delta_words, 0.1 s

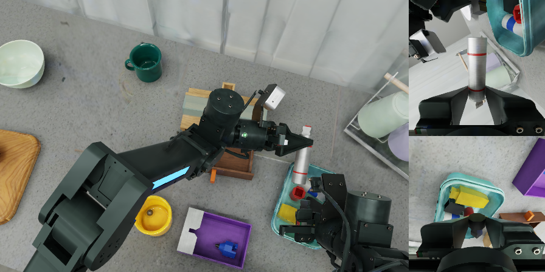R 202 698 120, -20 87 46, -98 -21 -2, 28. L 195 627 252, 98 18 -4, -14 87 48, 28. Camera 780, 0 92 39, 100 0 0

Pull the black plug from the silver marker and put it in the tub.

R right 1 down 4 near 1 tipnear 4 cw 5 tipright 6 close 28 L left 25 down 6 near 14 tipaway 5 cw 9 tipleft 3 close 28
